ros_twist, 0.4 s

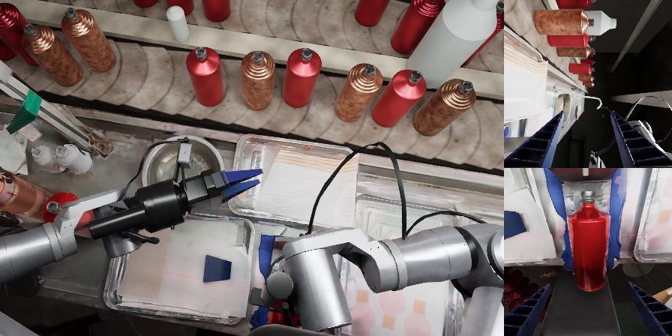R 148 -43 168, -11 0 -99, 0 -100 0, 103. L 381 72 249, 53 -84 -8, 6 -6 100, 64. Camera 179 43 981, 29 5 -96, 18 -98 0

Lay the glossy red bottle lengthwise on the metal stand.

finished: true
